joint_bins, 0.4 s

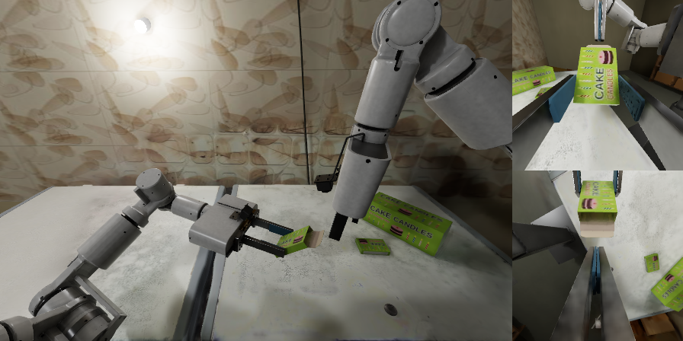R joints 18 87 36 -66 93 124 4, 360 -142 228, 4 9 -99, 91 -41 0, 0. L joints -141 -100 121 -65 -101 81 64, 402 -54 165, -40 -92 -7, -92 40 3, 51. Torso joints 87. Base. Camera 50 1 504, 90 0 -44, 0 -100 -1

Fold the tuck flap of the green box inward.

126 126 128 122 128 125 131 0 128 128 128 128 128 128 129 132 128 128 128 128
